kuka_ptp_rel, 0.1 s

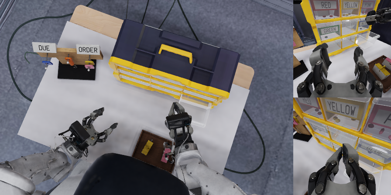R joints -48 -44 -5 -105 -32 38 -21, 383 -39 207, 82 53 -24, 54 -84 0, 0. L joints 98 -52 -36 -82 58 18 58, 267 157 169, 89 -45 8, -45 -89 0, 59. Camera 204 -8 1376, 14 5 -99, 36 -93 0

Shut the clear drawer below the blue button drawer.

R: PTP_REL {A1 -1.43, A2 0.56, A3 -0.27, A4 1.16, A5 -0.03, A6 -0.77, A7 -2.16}
L: GRIP(59.5)
